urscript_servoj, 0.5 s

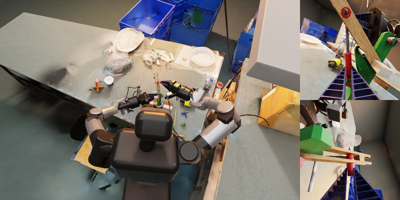R joints 74 -147 -60 -101 108 31 36, 520 -66 254, 48 85 -22, 28 9 96, 14. L joints -54 42 -72 -68 31 -47 33, 472 -43 159, 36 -91 22, -87 -24 44, 12. Camera -172 -22 1221, 49 3 -87, 8 -100 1
servoj([1.2916, -2.5593, -1.0387, -1.7613, 1.8855, 0.5416, 0.6367]) # right
rq_move(221) # right
servoj([-0.9338, 0.7320, -1.2481, -1.1932, 0.5364, -0.8286, 0.5746]) # left
rq_move(225) # left

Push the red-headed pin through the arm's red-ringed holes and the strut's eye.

servoj([1.2849, -2.5732, -1.0278, -1.7421, 1.9128, 0.5568, 0.6682]) # right
rq_move(255) # right
rq_move(255) # left
